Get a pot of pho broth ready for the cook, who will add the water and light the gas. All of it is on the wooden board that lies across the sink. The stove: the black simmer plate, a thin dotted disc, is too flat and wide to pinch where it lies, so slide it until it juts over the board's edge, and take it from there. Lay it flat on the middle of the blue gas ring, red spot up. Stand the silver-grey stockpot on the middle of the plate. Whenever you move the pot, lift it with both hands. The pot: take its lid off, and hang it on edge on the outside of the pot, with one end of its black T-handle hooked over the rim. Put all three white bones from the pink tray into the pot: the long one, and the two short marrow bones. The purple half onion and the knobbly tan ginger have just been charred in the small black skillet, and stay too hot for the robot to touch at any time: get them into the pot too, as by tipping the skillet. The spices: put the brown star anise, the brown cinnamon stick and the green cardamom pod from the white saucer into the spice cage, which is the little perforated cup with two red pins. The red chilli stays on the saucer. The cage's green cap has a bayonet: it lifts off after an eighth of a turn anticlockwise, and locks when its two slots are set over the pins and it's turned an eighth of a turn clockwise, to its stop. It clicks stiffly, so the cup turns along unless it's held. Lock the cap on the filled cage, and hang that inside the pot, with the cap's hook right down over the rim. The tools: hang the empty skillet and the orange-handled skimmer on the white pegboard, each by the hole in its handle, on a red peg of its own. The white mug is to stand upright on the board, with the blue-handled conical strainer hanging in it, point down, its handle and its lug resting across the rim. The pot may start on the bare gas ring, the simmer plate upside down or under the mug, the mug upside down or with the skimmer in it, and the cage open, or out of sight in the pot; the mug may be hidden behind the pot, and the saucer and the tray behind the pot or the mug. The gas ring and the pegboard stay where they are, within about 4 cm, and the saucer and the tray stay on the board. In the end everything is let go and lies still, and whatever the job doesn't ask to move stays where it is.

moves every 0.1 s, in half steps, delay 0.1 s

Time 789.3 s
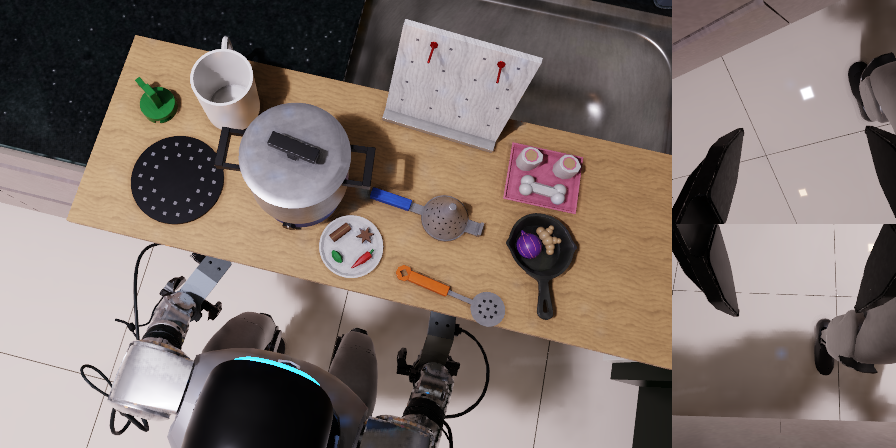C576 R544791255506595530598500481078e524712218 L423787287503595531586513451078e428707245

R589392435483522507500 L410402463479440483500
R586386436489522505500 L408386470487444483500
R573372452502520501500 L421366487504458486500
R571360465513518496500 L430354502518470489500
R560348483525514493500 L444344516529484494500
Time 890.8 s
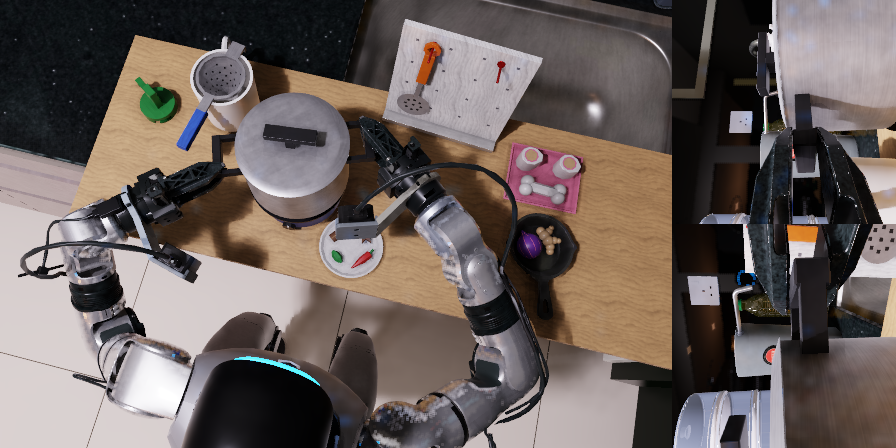C576 R504667327440507580497400507014e551683252 L462666311590499544502600499014e418700261

R499486502 L501490498
R499486502 L501490498
R499486502 L501490498
R499486502 L501490498
R500486500 L501490498
R500486500 L501490498
R500486500 L501490498
R500486500 L501490498
R498494501 L501498498
R498504501 L499508496
R498514501 L499516498
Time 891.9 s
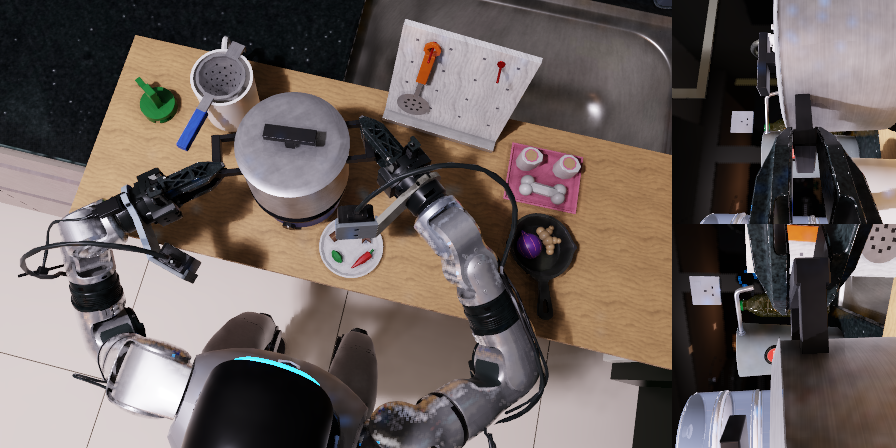C576 R504667327440506580497400505014e551684252 L462666311590498544503600499014e418700261

R498518501 L499522498
R499512502 L500514500
R499506502 L502508499
hold
hold
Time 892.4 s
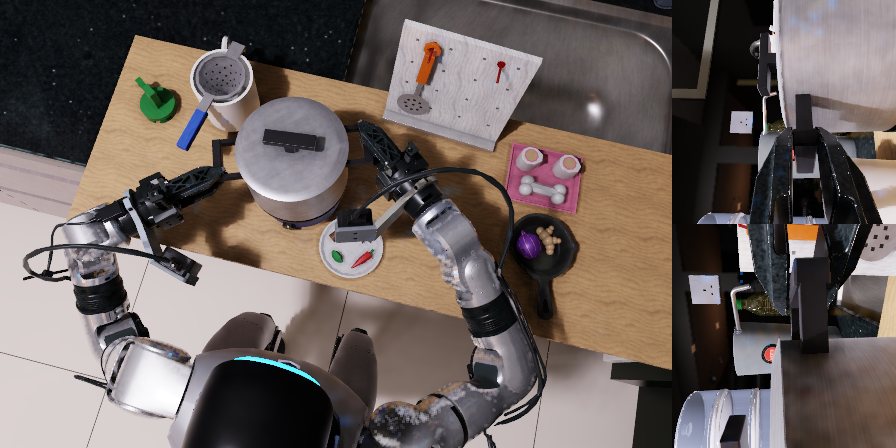C576 R504669327440506580497400505014e551685251 L462668311590497544503600500014e419701259

hold
hold
hold
hold
hold
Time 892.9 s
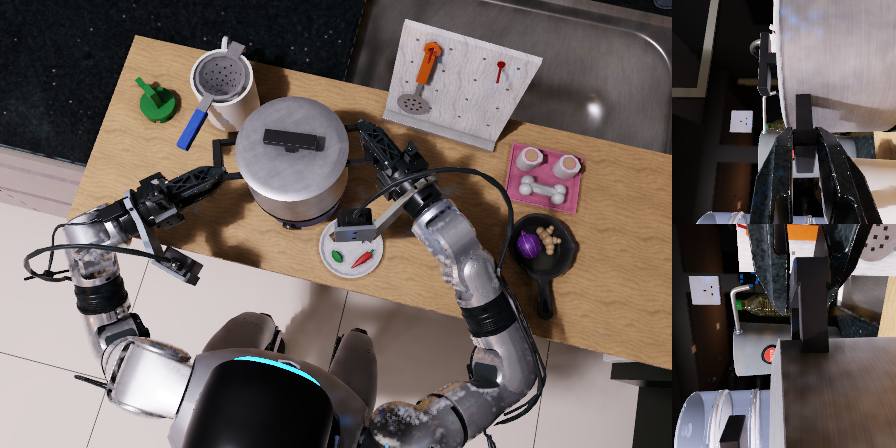C576 R504670327440506580497400504014e551685252 L462668311590497544504600500014e420701259

R498502501 L500502500
R498504501 L500506500
R498506501 L500508500
R498506501 L500506500
R498504499 L499504498
R498504499
